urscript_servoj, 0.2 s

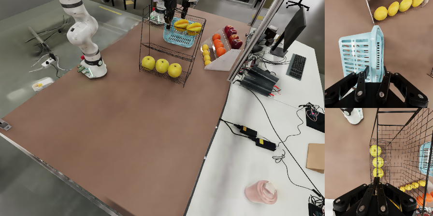R joints 17 -5 13 -106 1 101 -155, 458 -244 403, 1 0 -100, -10 100 0, 5. L joints -1 -12 -35 -137 -9 125 -37, 372 259 238, -3 2 -100, 13 -99 -2, 52. Camera 862 -1146 877, -22 53 -82, 88 47 7
servoj([0.2956, -0.0920, 0.2353, -1.8463, 0.0211, 1.7709, -2.6997]) # right
rq_move(240) # right
servoj([-0.0160, -0.2123, -0.6147, -2.3886, -0.1543, 2.1775, -0.6520]) # left
rq_move(101) # left

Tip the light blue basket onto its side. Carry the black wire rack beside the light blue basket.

servoj([0.2956, -0.0940, 0.2308, -1.8631, 0.0385, 1.7944, -2.7248]) # right
rq_move(255) # right
servoj([-0.0279, -0.2594, -0.5976, -2.4463, -0.1895, 2.2304, -0.5987]) # left
rq_move(102) # left
